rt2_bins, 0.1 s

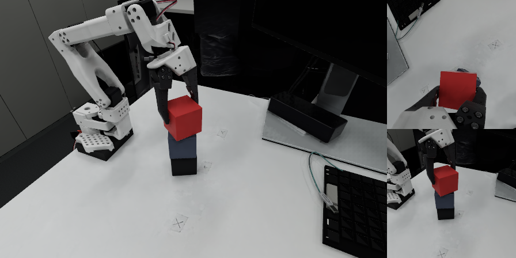R 186 5 144, 42 3 -91, -50 -82 -26, 50. Camera 326 -288 353, -31 72 -62, 92 39 -1

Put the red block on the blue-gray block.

0 128 128 127 128 128 129 157
